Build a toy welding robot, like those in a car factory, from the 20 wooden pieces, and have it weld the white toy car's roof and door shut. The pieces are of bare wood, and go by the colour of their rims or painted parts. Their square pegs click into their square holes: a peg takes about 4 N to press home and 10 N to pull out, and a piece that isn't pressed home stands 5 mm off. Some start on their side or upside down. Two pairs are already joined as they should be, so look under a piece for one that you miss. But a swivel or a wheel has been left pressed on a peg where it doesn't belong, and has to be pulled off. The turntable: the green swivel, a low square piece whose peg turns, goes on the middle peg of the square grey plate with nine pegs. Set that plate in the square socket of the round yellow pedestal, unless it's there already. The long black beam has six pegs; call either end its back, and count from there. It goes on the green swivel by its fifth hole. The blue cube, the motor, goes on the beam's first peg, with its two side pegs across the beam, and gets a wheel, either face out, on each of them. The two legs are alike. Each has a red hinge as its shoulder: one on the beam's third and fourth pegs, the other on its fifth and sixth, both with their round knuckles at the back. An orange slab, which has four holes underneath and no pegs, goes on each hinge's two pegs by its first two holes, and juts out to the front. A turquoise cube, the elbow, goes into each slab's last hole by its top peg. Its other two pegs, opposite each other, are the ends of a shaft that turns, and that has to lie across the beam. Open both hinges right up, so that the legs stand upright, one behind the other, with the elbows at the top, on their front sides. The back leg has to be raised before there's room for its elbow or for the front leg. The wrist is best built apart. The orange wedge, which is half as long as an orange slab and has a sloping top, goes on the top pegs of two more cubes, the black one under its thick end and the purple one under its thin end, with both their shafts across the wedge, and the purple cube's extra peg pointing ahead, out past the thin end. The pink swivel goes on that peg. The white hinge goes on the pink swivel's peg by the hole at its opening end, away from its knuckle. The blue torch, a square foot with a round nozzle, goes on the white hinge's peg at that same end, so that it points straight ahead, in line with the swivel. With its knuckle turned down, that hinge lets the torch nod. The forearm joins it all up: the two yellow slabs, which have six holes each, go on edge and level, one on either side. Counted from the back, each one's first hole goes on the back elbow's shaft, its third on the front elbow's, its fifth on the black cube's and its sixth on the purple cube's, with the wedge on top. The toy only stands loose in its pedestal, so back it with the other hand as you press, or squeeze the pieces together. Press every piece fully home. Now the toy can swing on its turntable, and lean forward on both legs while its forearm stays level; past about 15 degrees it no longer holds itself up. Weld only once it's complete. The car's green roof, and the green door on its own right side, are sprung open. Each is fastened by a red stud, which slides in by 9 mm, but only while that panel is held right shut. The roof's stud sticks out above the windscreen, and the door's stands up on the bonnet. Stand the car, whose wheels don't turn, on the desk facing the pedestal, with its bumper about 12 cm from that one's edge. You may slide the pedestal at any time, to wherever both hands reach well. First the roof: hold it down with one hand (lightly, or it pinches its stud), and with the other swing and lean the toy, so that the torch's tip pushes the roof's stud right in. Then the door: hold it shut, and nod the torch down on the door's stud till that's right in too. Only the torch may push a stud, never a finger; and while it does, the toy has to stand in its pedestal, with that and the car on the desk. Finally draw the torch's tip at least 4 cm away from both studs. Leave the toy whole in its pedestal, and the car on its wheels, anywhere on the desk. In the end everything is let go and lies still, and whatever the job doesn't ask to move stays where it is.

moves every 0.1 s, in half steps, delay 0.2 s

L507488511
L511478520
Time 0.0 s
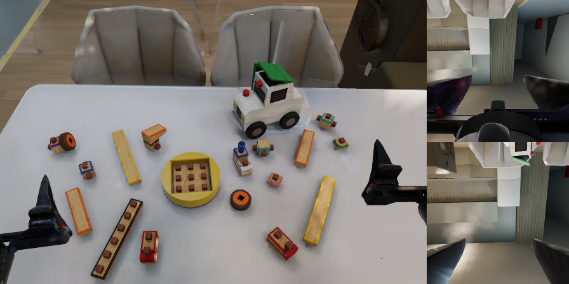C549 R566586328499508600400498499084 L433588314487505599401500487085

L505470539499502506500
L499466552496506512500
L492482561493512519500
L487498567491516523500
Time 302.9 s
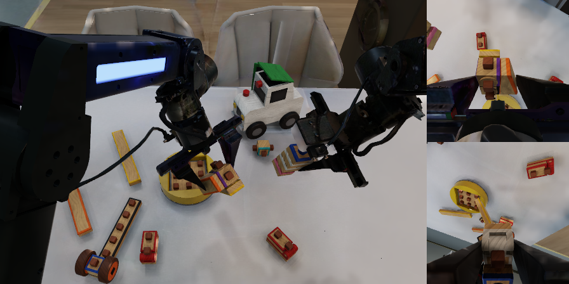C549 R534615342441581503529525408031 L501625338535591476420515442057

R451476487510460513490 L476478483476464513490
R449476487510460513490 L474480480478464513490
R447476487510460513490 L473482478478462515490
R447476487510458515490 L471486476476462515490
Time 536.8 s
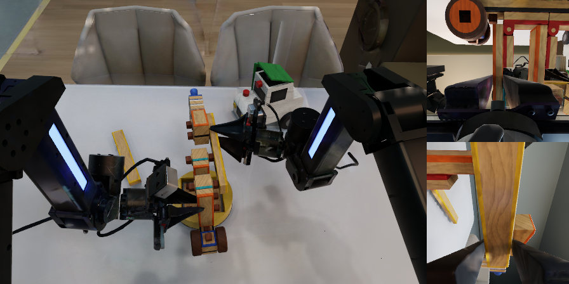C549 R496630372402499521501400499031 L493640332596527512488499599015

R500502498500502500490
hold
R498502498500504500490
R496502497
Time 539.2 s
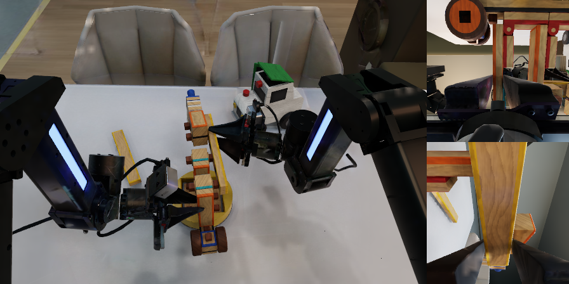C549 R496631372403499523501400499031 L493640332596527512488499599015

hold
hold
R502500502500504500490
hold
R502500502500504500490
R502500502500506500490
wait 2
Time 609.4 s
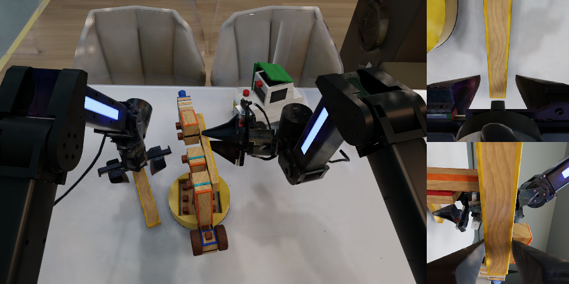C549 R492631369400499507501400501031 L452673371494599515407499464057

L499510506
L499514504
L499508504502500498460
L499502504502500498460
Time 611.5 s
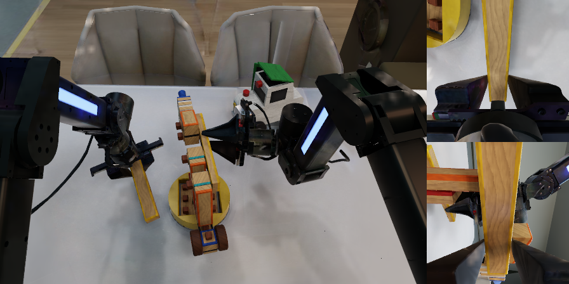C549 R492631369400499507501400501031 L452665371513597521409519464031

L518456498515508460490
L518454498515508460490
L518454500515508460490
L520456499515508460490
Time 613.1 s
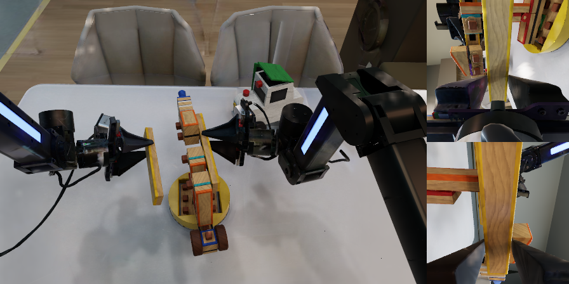C549 R492631369400499507501400501031 L465637368587531538471595490031

L533464498515506464490
L530472500509504477490
L526476501508504489490
L522482505
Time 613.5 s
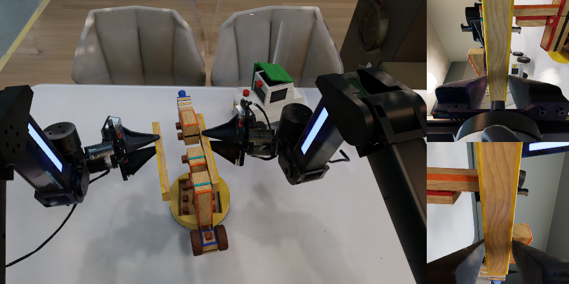C549 R492631369400499507501400501031 L470632368593504538497600498031

L516494504
L516498504
L515498506
L517498506
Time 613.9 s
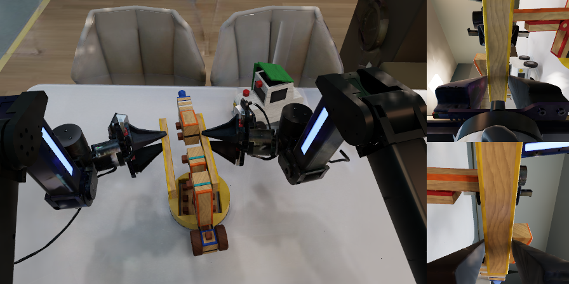C549 R492631369400499507501400501031 L474630368593500536500600500031

L515498506
L509500505
L503500504
hold
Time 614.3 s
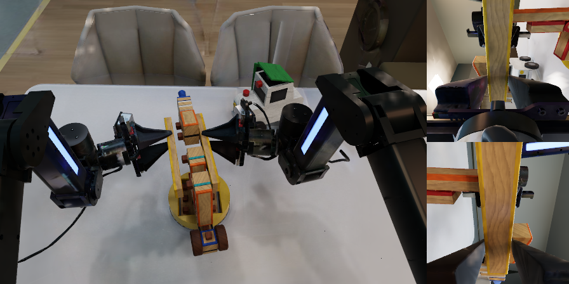C549 R492631369400499507501400501031 L477630369593500535500600500031

hold
hold
hold
hold
hold
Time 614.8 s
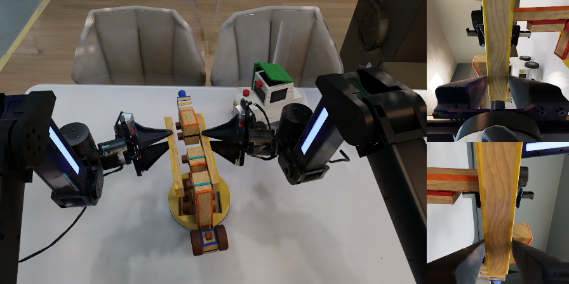C549 R492631369400499507501400501031 L477630369593500536500600500031

L504500501
L506502499
L506502499
L506502501
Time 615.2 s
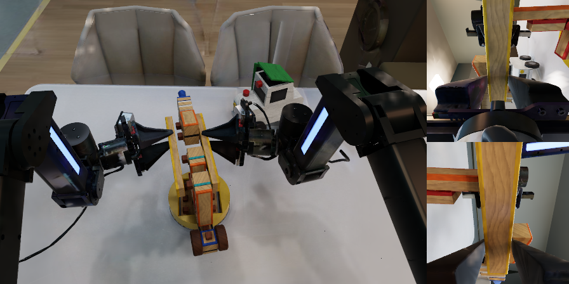C549 R492631369400499507501400501031 L477630369593500536500600501031

hold
hold
hold
hold
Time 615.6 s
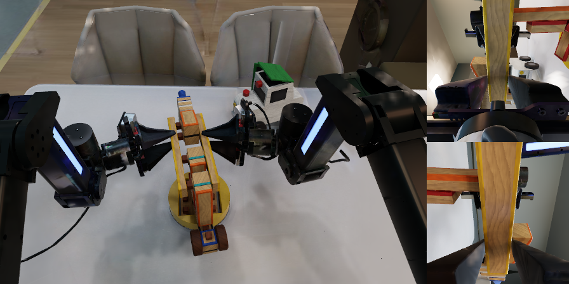C549 R492631369400499507501400501031 L478630369593500536500600500031

L498498498
hold
L500498498
L502498498
hold
L504498501
L504498501
L506498501
L508498501
L510498501
L508498501
L508498501
L508498501
L508498501
L508498501
L506498501
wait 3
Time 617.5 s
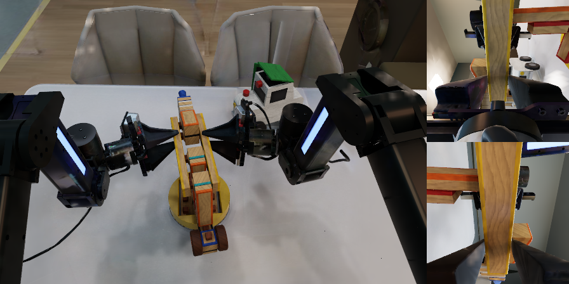C549 R492631369400499507501400501031 L480630370593500537500600500031

hold
R500498500500498500521
R500498500502500500521
R516498498502500500517
R534492501
R540490503507500493500
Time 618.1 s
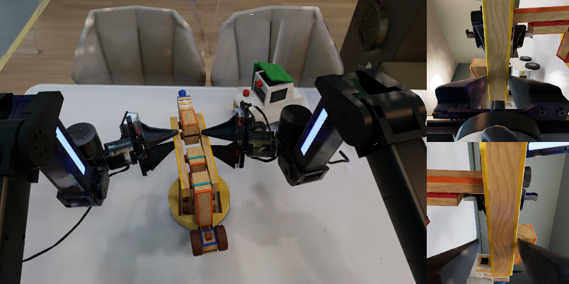C549 R492633368400500507500400502049 L480630370593500536500600501031

R532486502508500485500
R522484499512498473500
R523488497513498465500
R519488494512498459500
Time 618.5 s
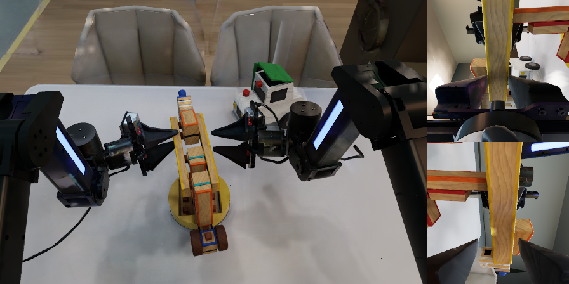C549 R497633368400505508495400502050 L480630370593500536500600501031

R515488490512500455500
R508484489512500455506
R499482490514500457506
R493480493512500457510
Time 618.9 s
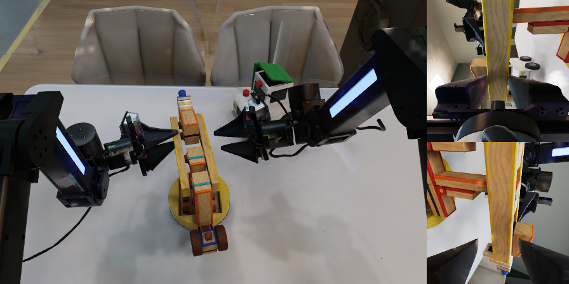C549 R500630366406532508468405496052 L480630370593500536500600501031

R491478495512500457508
R490476497512500457510
R492478499512502459507
R492478501512502459509
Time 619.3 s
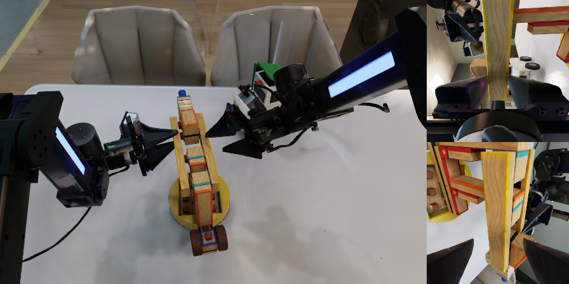C549 R498628363418557509443419491064 L480630370593500536500600501031

R490478501512502459507
R488476500512502459510
R488476500512504457507
R490476503512504457506
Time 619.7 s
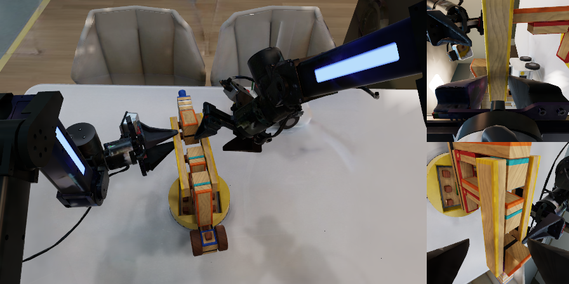C549 R496627361434574511425435486074 L480630370593500536500600501031

R490476503512504459500
R490480501512506459500
R490486499510506459500
R490488501508506459500
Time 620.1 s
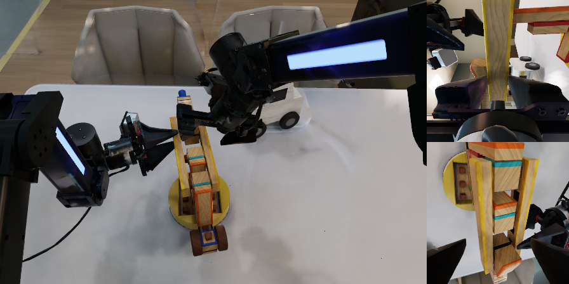C549 R492623360459590517409463481083 L480630370593500536500600501031

R492486503510506459500
R494492501509506465500
R494496501508506473500
R499502508504508486500
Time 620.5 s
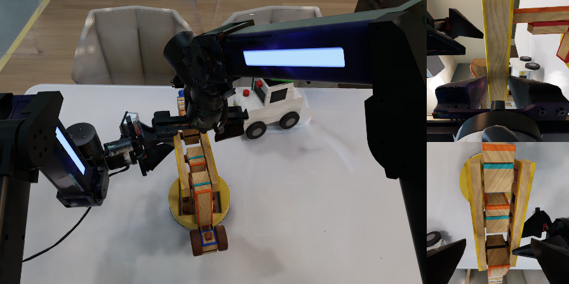C549 R489623359484596522403489478083 L480630370593500536500600501031

R502504512503508494500
R502504514504506501500
R502504514504506503500
R500504516504506503500
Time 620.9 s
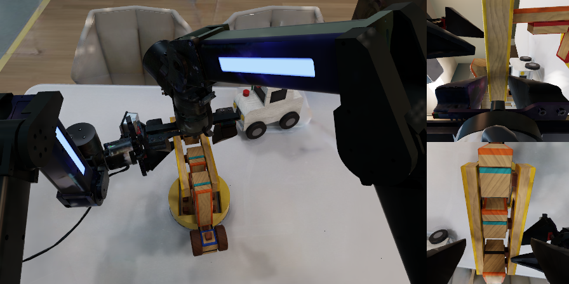C549 R488625358494597522402499479083 L480630370593500536500600501031

R502500514504506503500
R500494512504504503500
R500490512506504503500
R500490512504504503500
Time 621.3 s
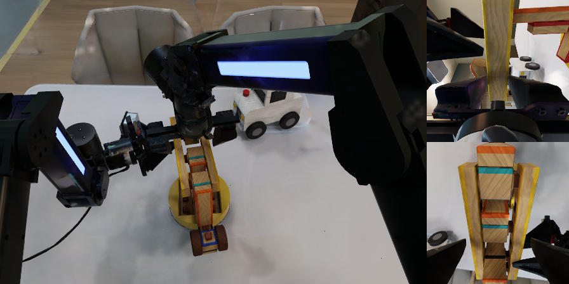C549 R488627359494597522402499479083 L480630370593500536500600501031

R500488512504504503500
R500488512504504503500
R501490508
R501492506
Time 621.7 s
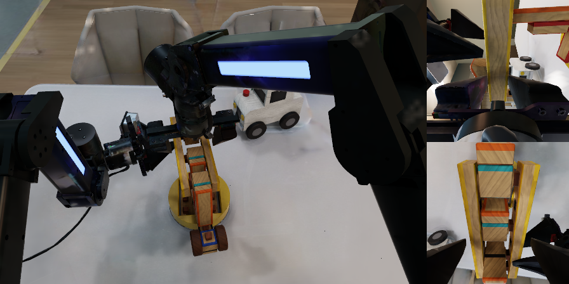C549 R488627359494597523402499479083 L480630370593500536500600501031

R499492506
R499494504
hold
hold
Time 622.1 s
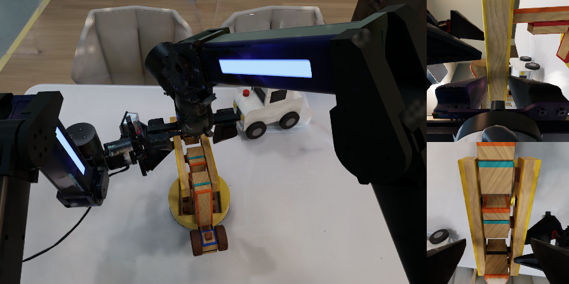C549 R488626360494597524402499480083 L480630370593500536500600501031

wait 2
R499510504502502500500
R497520506
R499518506
R500524502
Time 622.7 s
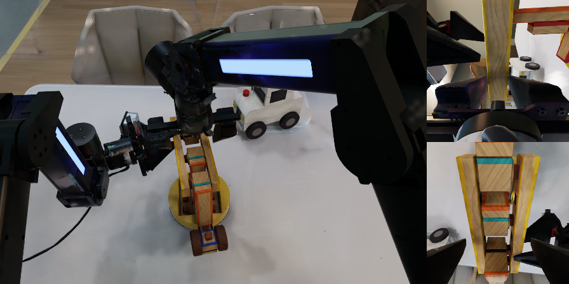C549 R488626360494597525402498481083 L480630370593500536500600501031

R502526500
R500528500
R500526502
R500522502
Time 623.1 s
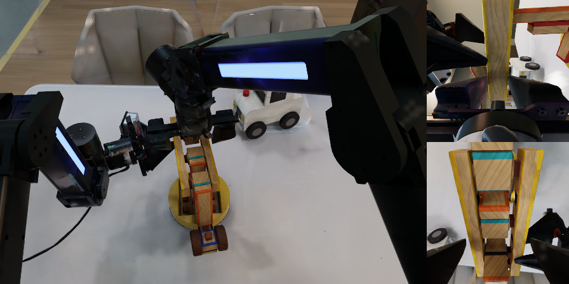C549 R488628362493596526402498482083 L480630370593500536500600501031

R502520500
R500520502
R500518500500498498460
R502516498498498498460
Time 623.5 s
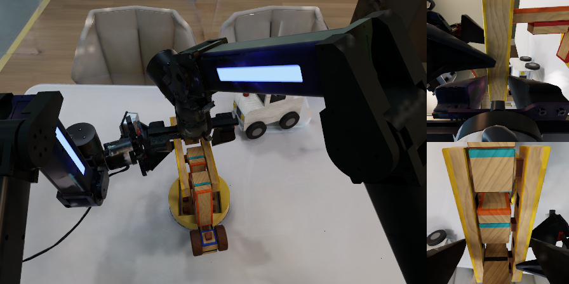C549 R487631362493596526402498482083 L480630370593500536500600501031

R502512498498498498460
R503512496498500498460
R503512496498500498460
R502512498498500498460
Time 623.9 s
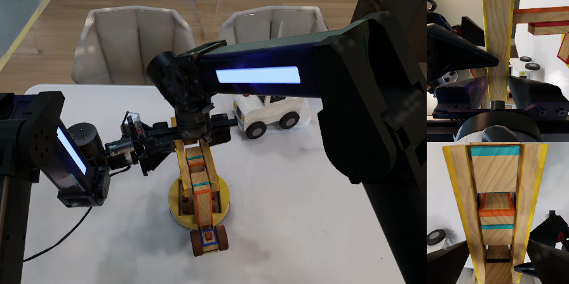C549 R487631363493596526402498481067 L480630370593500536500600501031

R502510498
R502510498
R502510498
R502508498
R502508498
R502508498
R502508498
R502508498
R502508498
R502508498
R502508498
R502508498
R502508498
R500508498500500500517 L500500500502500500521
R500506500500500500517 L500500500500500500521
R501490494500500500514 L484500496502498500517
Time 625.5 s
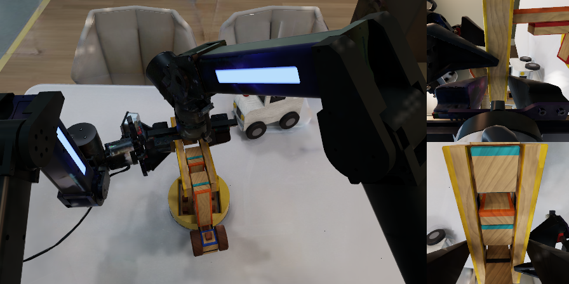C549 R487631363494596526402499481068 L480630369593500536500600501032

R499458492 L474502497500494500500
R502442488501504506500 L456498482497492504500
R502438484501508510500 L441492474495490507500
R502448484499508510500 L446492479497490510500
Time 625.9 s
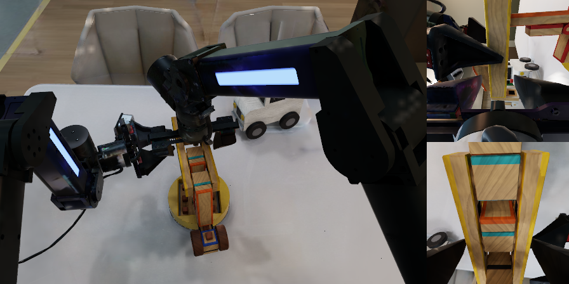C549 R488632361495597525402500482083 L476630367594500535500600501051

R503458480496510514500 L451494475494490511500
R507462477495516520500 L450492467492488513500
R507460479497520522500 L446488463492488515500
R509460481497520524500 L445490460492486515500
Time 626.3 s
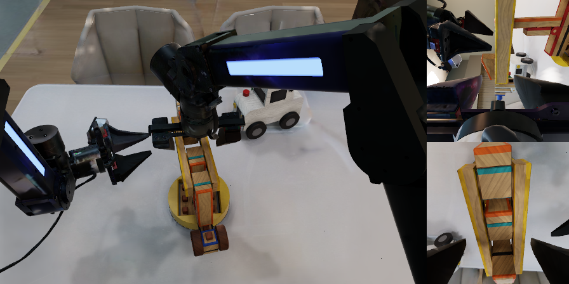C549 R490625358492597524401494489083 L465626361592506540495600497051

R511466475497520524500 L447492457490488517500
R514470474497520524500 L449492457490490517500
R513474476497520526500 L448492455490490517500
R513478476497520526500 L448496453487490518500
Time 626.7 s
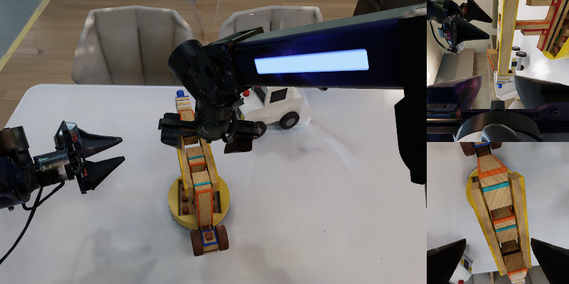C549 R494622354485596523401484501083 L454622355588513546489599493051

R515482476497520524500 L448494451487490518500
R504480486500512518500 L470500468492494515500
R504482488500512518500 L472498468492494513500
R508488483497514520500 L461494462490494517500
